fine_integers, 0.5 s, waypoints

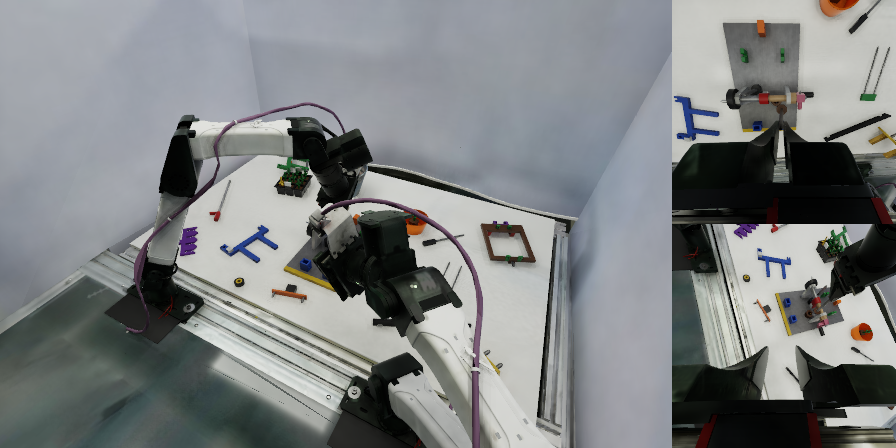R 121 -123 197, 38 81 -45, 92 -29 26, 43. L 311 -30 163, 51 -4 -86, -1 -100 4, 8. Camera -290 -340 692, 68 37 -63, 47 -88 -1
12085,-12292,19692,-17895,-15445,-13331,4335,31136,-3019,16304,29859,70,8227,753

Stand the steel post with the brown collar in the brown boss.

12032,-12335,19400,-17963,-15577,-13202,4390,31021,-1948,15304,30418,110,8058,0
